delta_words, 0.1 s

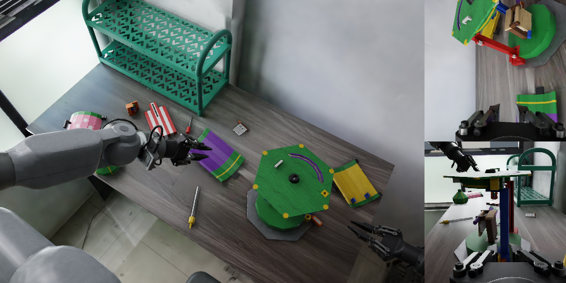R 393 944 295, -78 24 58, 60 0 80, 19. L -14 889 499, 75 60 26, -43 75 -50, 27. Camera 1073, 0 86 52, 100 0 0

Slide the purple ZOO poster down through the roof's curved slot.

R right 0 open 1 L left 16 down 36 away 3 tipaway 2 ccw 1 tipright 1 close 1
